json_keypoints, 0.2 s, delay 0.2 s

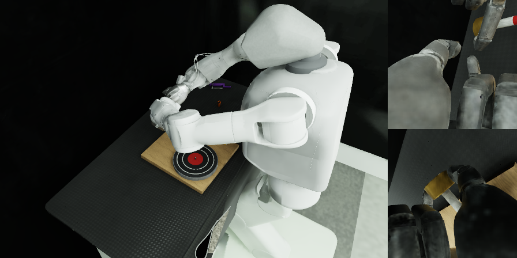R 600 -59 99, 61 14 -78, -10 -96 -26, 36, tips -45 -74 198, -41 -118 197, -21 -77 97, -3 -80 91, 17 -87 79. L 583 13 144, 43 -87 -24, -10 22 -97, 18, tips -42 87 193, -41 112 193, -20 80 101, 0 82 92, 19 85 84. Camera -75 837 1086, 35 -61 -71, -86 -51 1
{"right": {"points": [527.1, -75.9, 192.1, 603.2, -31.8, 105.8, 597.4, -85.4, 91.3], "thumb": [-44.8, -74.2, 197.9], "index": [-41.3, -118.1, 197.1], "middle": [-21.4, -76.6, 97.0], "ring": [-3.0, -80.1, 91.2], "little": [17.1, -86.7, 79.3]}, "left": {"points": [531.0, 117.5, 173.0, 580.6, 17.1, 125.8, 584.4, 8.8, 162.9], "thumb": [-41.8, 86.9, 192.5], "index": [-40.6, 111.6, 192.6], "middle": [-20.3, 79.7, 100.5], "ring": [0.0, 81.8, 91.5], "little": [18.9, 85.5, 83.9]}}

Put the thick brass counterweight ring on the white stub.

{"right": {"points": [523.5, -75.7, 192.1, 597.6, -48.7, 101.1, 595.6, -67.9, 95.9]}, "left": {"points": [530.9, 117.6, 172.8, 580.3, 17.2, 124.9, 584.3, 8.6, 163.7], "ring": [0.0, 81.8, 91.6]}}
